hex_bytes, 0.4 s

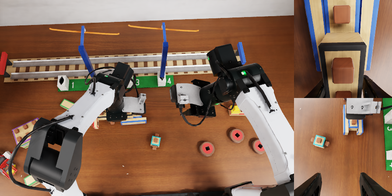R 108 687 249, -55 84 1, -7 -6 100, 44. L -105 844 280, 0 100 1, 8 1 -100, 38. Camera 899, 0 93 37, 100 0 0

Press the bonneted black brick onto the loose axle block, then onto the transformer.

80080080080080080086C7F081862686A8297F698A
